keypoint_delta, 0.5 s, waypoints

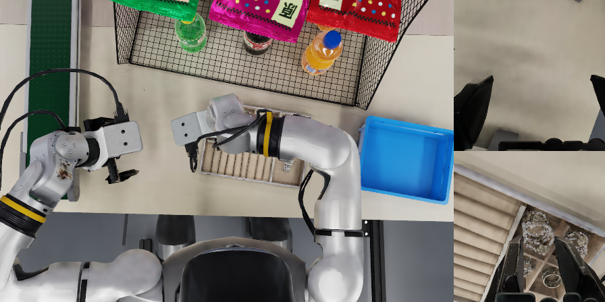R -12 825 119, -7 100 -2, -25 0 97, 26. L -178 753 72, 41 91 11, 26 0 -97, 81. Camera 866, 0 100 9, 100 0 0

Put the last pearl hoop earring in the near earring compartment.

R500504501505499484497501512 L500500500501500496499500504
